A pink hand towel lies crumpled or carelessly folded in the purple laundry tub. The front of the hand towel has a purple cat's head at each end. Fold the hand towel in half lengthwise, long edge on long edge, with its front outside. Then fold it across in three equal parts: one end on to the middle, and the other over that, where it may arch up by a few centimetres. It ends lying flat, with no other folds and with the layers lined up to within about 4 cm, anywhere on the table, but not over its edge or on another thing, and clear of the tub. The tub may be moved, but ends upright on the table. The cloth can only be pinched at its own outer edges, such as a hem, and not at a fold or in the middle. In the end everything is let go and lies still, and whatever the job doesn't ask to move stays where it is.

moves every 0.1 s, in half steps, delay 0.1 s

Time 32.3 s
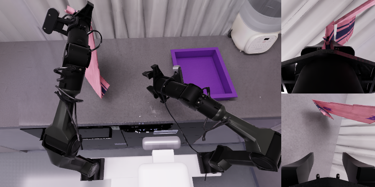C560 R501639346442554561468416544064 L444582380480514597437574477010

R470566469550466401500 L495424477525490524490
R474564471555468398506 L492424477525490524490
R478560474561470396500 L492422477525490524490
R482556476568474396506 L492418477526490521490
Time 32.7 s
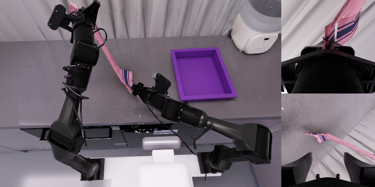C560 R493651338459562567420441505072 L448579382478509597432570478010

R485552481575476394500 L493418474527490523490
R492544484581478397506 L489420472526488521490
R499540487584482398500 L488422470526488521490
R509522496574490419500 L485424467525488520490
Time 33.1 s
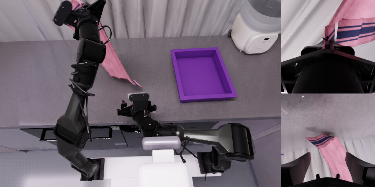C560 R484662331470552580405491470079 L451577385476504597429567480010

R520502506563500440500 L482426464524490518490
R531480515545508466500 L478428462521492515490
R539468520533514481500 L476430459520492513490
R543464522526518488500 L474430457520492513490
